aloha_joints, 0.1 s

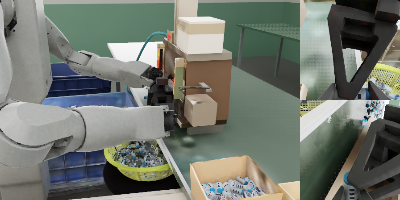R joints -31 -57 57 97 49 38 -2, 551 -120 78, 25 90 -35, 2 36 93, 14. L joints 35 28 -55 -88 26 15 50, 547 -109 83, -4 -91 -40, -100 4 0, 33. Camera 297 -1098 527, 18 92 -35, 98 -19 0
[0.618, 0.496, -0.955, -1.533, 0.447, 0.268, 0.876, 0.36, -0.545, -0.989, 0.989, 1.689, 0.857, 0.655, -0.035, 0.15]

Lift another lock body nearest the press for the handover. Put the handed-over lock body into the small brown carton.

[0.615, 0.495, -0.950, -1.535, 0.452, 0.276, 0.871, 0.00, -0.567, -0.993, 1.019, 1.687, 0.852, 0.644, -0.044, 0.00]
